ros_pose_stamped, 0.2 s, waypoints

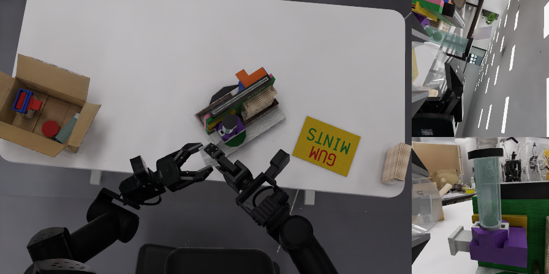R 376 37 167, 58 77 -28, -18 -21 -96, 68. L 363 52 168, 52 -84 17, -84 -47 26, 61. Camera 130 17 1420, 22 3 -97, 14 -99 0
right_pose: {position: {x: 0.3763, y: 0.0372, z: 0.1673}, orientation: {x: -0.757, y: 0.259, z: -0.185, w: 0.571}}
right_gripper: {position: 0.0680}
left_pose: {position: {x: 0.3626, y: 0.0523, z: 0.1677}, orientation: {x: 0.599, y: -0.234, z: 0.613, w: 0.459}}
left_gripper: {position: 0.0611}

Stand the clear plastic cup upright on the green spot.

right_pose: {position: {x: 0.3772, y: 0.0348, z: 0.1648}, orientation: {x: -0.766, y: 0.246, z: -0.202, w: 0.558}}
right_gripper: {position: 0.0266}
left_pose: {position: {x: 0.3627, y: 0.0523, z: 0.1675}, orientation: {x: 0.598, y: -0.235, z: 0.613, w: 0.459}}
left_gripper: {position: 0.0802}
